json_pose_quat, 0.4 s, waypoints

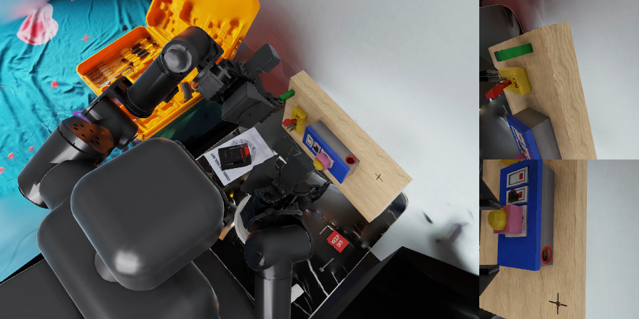R 447 -20 184, 90 -5 -43, -6 -100 -1, 57. L 500 180 212, 63 -34 -70, -43 -90 5, 0. Camera 33 -205 1086, 30 34 -89, 75 -66 0
{"right": {"position": [0.447, -0.020, 0.184], "rotation": [0.014, 0.846, -0.028, 0.533], "gripper": 0.057}, "left": {"position": [0.500, 0.180, 0.212], "rotation": [0.109, 0.900, -0.193, 0.375], "gripper": 0.000}}

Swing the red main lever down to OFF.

{"right": {"position": [0.447, -0.004, 0.182], "rotation": [0.021, 0.842, -0.034, 0.539], "gripper": 0.056}, "left": {"position": [0.515, 0.147, 0.188], "rotation": [0.088, 0.892, -0.200, 0.394]}}
